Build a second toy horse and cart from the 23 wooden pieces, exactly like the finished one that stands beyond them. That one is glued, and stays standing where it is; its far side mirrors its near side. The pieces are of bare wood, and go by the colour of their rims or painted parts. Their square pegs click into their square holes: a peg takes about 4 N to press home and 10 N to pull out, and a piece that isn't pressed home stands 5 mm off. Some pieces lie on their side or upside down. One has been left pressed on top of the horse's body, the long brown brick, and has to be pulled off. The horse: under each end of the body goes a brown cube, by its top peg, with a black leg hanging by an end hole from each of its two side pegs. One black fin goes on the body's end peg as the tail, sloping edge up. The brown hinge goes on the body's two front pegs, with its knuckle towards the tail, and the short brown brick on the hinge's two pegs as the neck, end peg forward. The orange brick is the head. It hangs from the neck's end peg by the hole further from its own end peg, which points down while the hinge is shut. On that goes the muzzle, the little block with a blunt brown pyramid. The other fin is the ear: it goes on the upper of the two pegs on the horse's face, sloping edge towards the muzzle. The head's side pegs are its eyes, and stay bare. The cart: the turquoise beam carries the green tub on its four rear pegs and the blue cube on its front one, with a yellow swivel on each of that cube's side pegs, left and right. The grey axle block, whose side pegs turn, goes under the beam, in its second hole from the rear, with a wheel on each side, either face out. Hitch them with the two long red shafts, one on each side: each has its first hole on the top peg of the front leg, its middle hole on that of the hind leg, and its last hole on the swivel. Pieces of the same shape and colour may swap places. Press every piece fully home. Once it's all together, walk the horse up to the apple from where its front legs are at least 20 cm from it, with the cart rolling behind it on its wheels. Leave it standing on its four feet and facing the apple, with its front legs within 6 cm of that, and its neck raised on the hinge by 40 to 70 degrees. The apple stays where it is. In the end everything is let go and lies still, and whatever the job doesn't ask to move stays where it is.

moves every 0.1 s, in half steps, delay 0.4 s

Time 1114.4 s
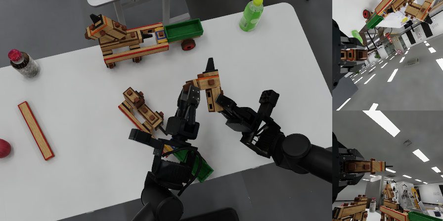C574 R534702316423454543459589523031e627675245 L518694321524485596541412476031e461702196

R503500503 L498498501
R501502504 L498498501
R501502504 L498498501
R501502504
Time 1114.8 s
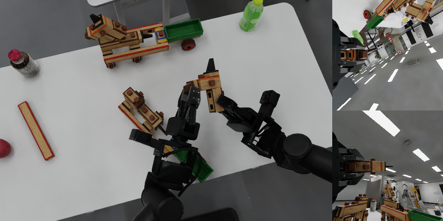C574 R534702316422455543460589521031e627675245 L518694321524485596541412476031e461702196

R501502502
R501500502
hold
R497498503502494499490
R491494504507488498490
R487492503511486499490
R482490499511484499490
R481488495503490497490
R482486489497498497490 L504500499
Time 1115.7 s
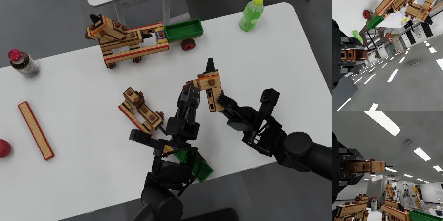C574 R534702317420455540460589521031e626674247 L518694321523485596541412476031e461702196

R485492488501498504490 L509502496
R487500488509498515490 L511504497
R487500493507492506490 L509506496
R489496493502486494490 L507508498
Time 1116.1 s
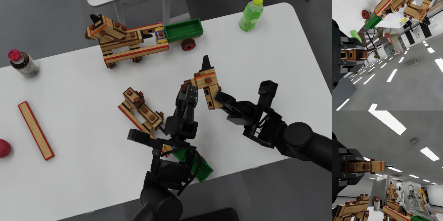C574 R532701318417456535462590522031e624674249 L517693321522484596541412476031e461702196

R497494495500490494490 L507504498
R503500495496498499490 L507504498
R507502496494502500490 L505504497
R509504496494504500490
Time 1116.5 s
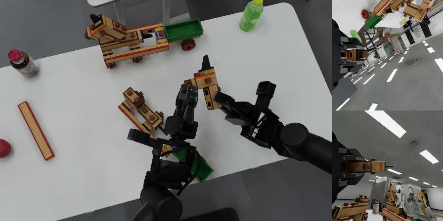C574 R532701318417454531459588523031e623675250 L517693321523484596541412476031e461702196

R512504501496504499490
R510502503
R507502504502504501490 L496496501
R505504503506504502490 L494496500
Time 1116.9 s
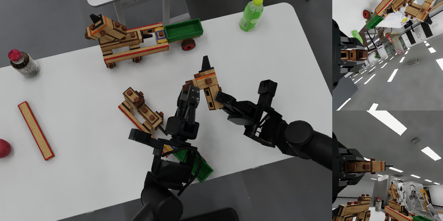C574 R533701317417455533460589521031e624673250 L518694321524485596541412476031e461702196

R503504503504504501490 L493496502
R503502503 L491496502
R503502503 L491496502
R503500503 L493496502
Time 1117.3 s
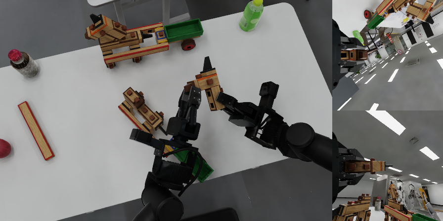C574 R534702317417455534460589521031e625673249 L519694321524485596541412476031e461702196

L493494502
L493496502
L493496502
L494496500
L496496501
L496498501
R504502501 L495498503
R504502501 L495498503
L495498503
R504502501 L496498501
R504502501 L496498501
R504502501 L496498501
R504502501 L496498501
R502502501 L496498501
L498498501500500500520
R502500501 L500500500500500500520
L496504476500500500516
R496496493 L499516450e468498471
R491496496502496499490 L506542437492504516500e455496468
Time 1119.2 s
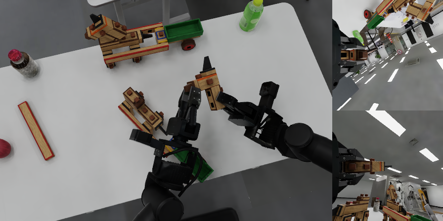C574 R534702318418454535460589523031e625674249 L519694320524485596541412476032e461702195

R488496499503498495490 L518556439490506532500
R491496502 L516540461493506521500
R480492507508498484490 L517544465491506520500
R464490518514498469490 L519552457490506532500
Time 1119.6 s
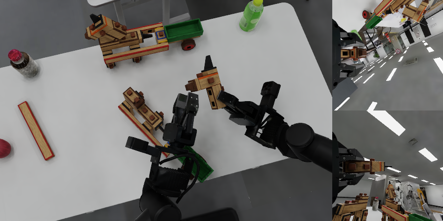C574 R534702318418455535461589523031e625674249 L516693315523484596543413476049e458702192

R461480523517500467490 L520556456488506532500
R459480522517500467490 L516546463489506526500
R460482520517498467490 L512530478494504515500
R460480520517498467490 L509518490497502505500
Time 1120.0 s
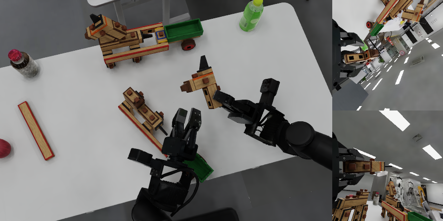C574 R531703320413463533471592526031e626672250 L517700307527493596558422478049e451701188

R460482520517500467490 L507514496
R460482520517498467490 L507514496
R460482520517498467490 L507514496
R459480522517498467490e489488520 L507514496
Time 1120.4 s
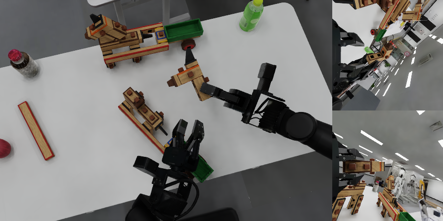C574 R523701325406486531499593538031e627667254 L519706302529501596569430479049e447699186

R456480519517498467490e484490521 L505510495
R455478521516498469490 L503506497
R456478519517498467490 L502504499
R456480519517498467490
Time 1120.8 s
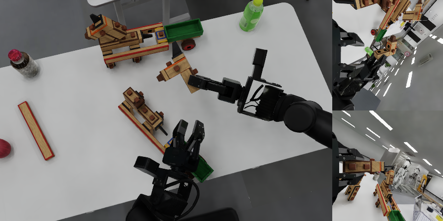C574 R516700330405505531520586547031e626663258 L519707302530501596569430480049e447699186

R453482515517498467490
R451484512517498467490
R449488507517496467490
R447492505517496465490
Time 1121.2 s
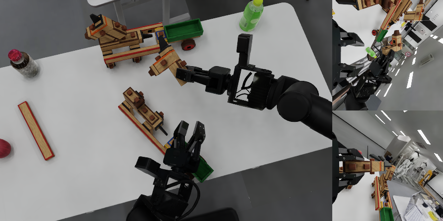C574 R509699335409526533541573555031e622661263 L520707301530502595569430480049e447699186

R445498498517498465490
R440500493517498467490
R435510479515496467490
R433516472517498465490
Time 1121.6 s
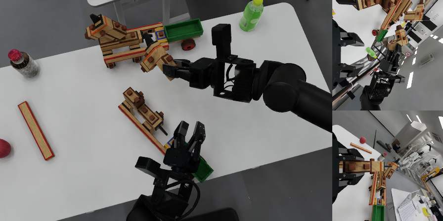C574 R501698338419545537558553562031e614657269 L520708301530502595569430480049e447699186

R432522466514498469490e426510516
R434526460511496472490e425516509
R445522465509498480490
R457522468508498484490
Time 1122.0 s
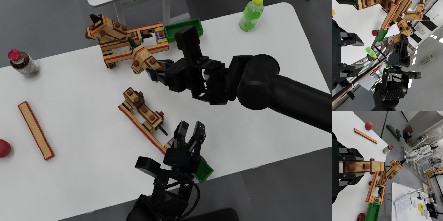C574 R489701336435561545570526567031e601655276 L520708301530502595569430480049e447699186

R467522475506498485490
R470518480505498487490
R475514483505498489490
R483508487504498493490
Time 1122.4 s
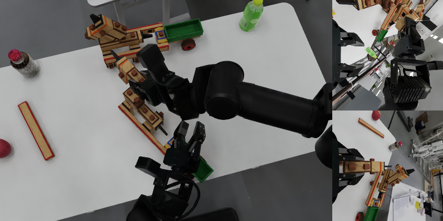C574 R479707330446568549573509568031e588656278 L520708301530502595569430480049e447699186

R491508494
R499510498
R499514496
R500516494
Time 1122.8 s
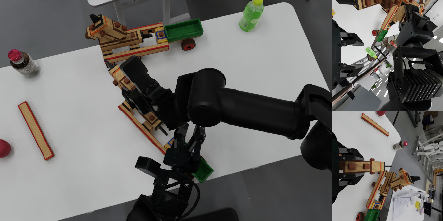C574 R475710327451571551573502568031e582657278 L520708301530502595569430480049e447699186

R500516494
R500516494
R499510496
R499504496
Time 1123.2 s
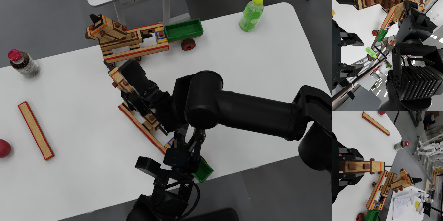C574 R475712327451571551573501569031e581658277 L520708301530502595569430480049e447699186

hold
hold
hold
hold
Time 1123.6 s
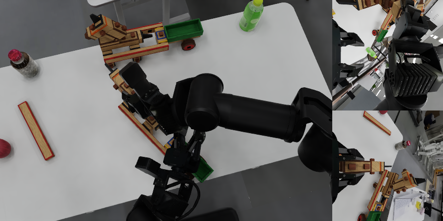C574 R475714326451571551573501569031e582659277 L520708301530502595569430480049e447699186

R502500494
R507500489498496499490
R508500492
R504504499
R500508500
R500508500
R501506498
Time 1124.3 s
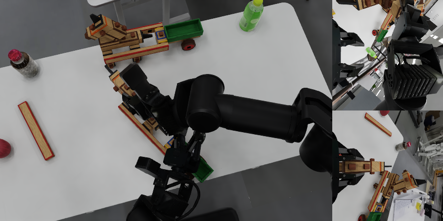C574 R475714325450571550572501570031e583659277 L520708301530502595569430480049e447699186

hold
hold
R501504498
R501508496
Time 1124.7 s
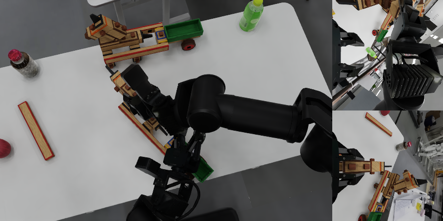C574 R476715325450571550572501570031e583659277 L520708301530502595569430480049e447699186

R501506498
R501504498
hold
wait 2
R500508500
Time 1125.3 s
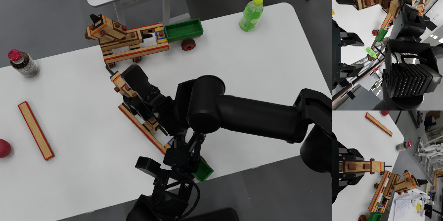C574 R476716325450571550572501570031e583660277 L520708301530502595569430480049e447699186

R500514500
R500510500
R501504498
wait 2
R502508499501500498490
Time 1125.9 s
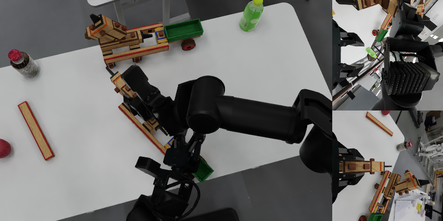C574 R476717325450571550571501570031e583660276 L520708301530502595569430480049e447699186

R502514499
R503518497
R505522495
R508524494497500497490
R508522494495498497490
R507518496495500495490
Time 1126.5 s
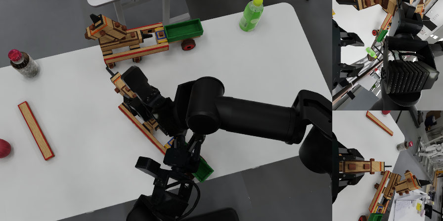C574 R476718325450571550572500570031e582660276 L520708301530502595569430480049e447699186

R508518494498504493490
R508518494499502496490
R508518494500498500490
R505508497
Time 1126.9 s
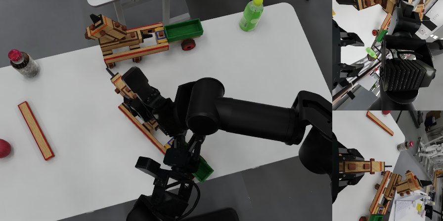C574 R475719325451571550571501570031e582661276 L520708301530502595569430480049e447699186

R501500498
hold
hold
hold
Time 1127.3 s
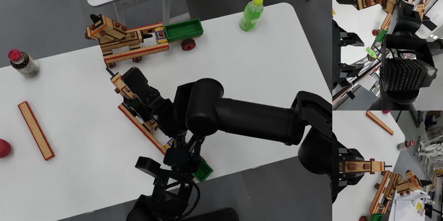C574 R475719325451571551572500570031e582661276 L520708301530502595569430480049e447699186

hold
R501500498500500500519
R501500498500500500519
R515478483500500500517
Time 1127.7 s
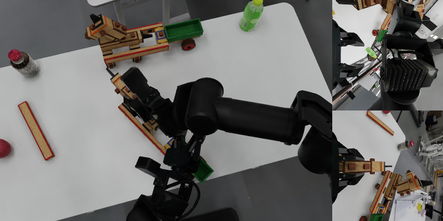C574 R475719324451571550572500570031e582661276 L520708301530502595569430480049e447699186

R528454472500500500505
R533442469 L498500499
R521458483
R510474492 L470510494495500503500
R510482494 L443522489492502508500
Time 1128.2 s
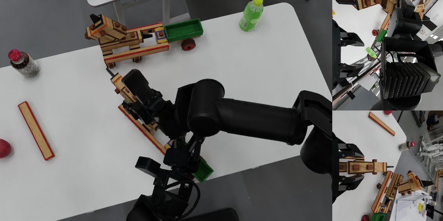C574 R478717321452573549572500570048e584660276 L520708301530502595569430480049e447699186

R510480494 L428526490491502512500
R507484498 L454512494494500509500
R501488502 L454510494494500507500
R499492504 L442518491492502508500
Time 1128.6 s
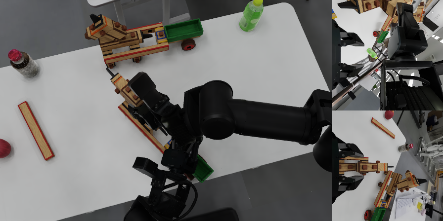C574 R482711317452573549571500570049e590659276 L516709300530505595570431481049e444698185

R499492504 L428524492491500512500
R499494504 L454512494496500507500
R499494504 L454512494494500507500
R499496502 L442518493489498510500
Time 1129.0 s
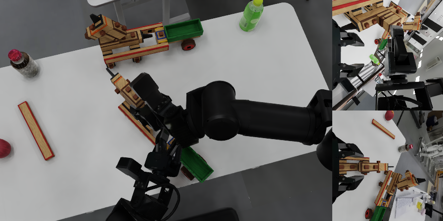C574 R483709316452572549571500570049e591658276 L506714298531513594574434485049e435694183

R499496502 L427520495491496512500e466472481
L455510499494498507500e483484485
L453514498492496506500
L441518497491494510500
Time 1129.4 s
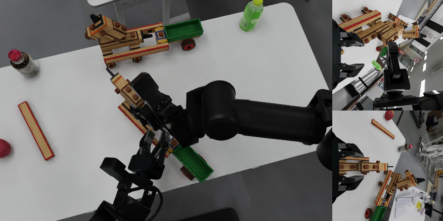C574 R483709316451572549571500570049e591658276 L492719296529523593578439490049e426688180

L426524499488494513500
L454514501492496508500
L454510502494494507500
L442516501492492508500
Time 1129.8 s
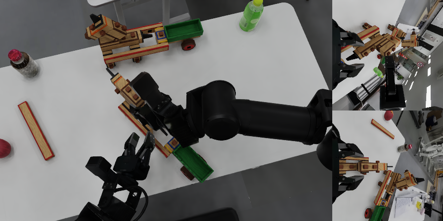C574 R483709317451572549571500570049e592658276 L483722296526529592582442495049e422684178

L425522503488492513500
L450512503494496509500
L449508505496494509500
L439518505491490510500
